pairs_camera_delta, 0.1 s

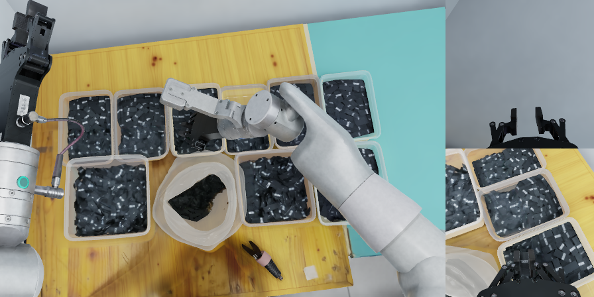R -73 -38 961, -62 5 78, 24 -94 25, 12. L -201 -131 491, 4 -96 26, 69 -16 -70, 26. Camera 1020, 0 -29 -96

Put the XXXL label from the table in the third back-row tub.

R: position x=-1 y=-18 z=+27 rotation rx=-1.6 ry=+2.1 rz=+4.2 grip=-7 | L: position x=+0 y=+0 z=+0 rotation rx=+0.1 ry=+0.0 rz=-0.1 grip=+1
